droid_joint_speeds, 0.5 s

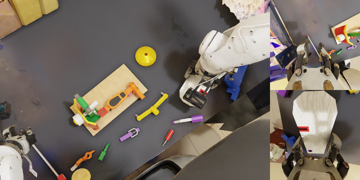R joints 38 -51 -77 -108 -50 -29 14, 330 -310 40, -2 3 -100, 92 39 0, 87. L joints -27 -29 38 -111 -13 24 -33, 470 248 177, 47 -17 -87, -34 -94 -1, 25. Camera 208 46 1001, 22 -15 -96, -56 -83 0

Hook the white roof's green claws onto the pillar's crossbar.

[0.17, 0.03, -0.04, -0.08, 0.03, -0.08, 0.00, 0.62, 0.00, 0.00, 0.00, 0.00, 0.00, 0.00, 0.00, 0.79]
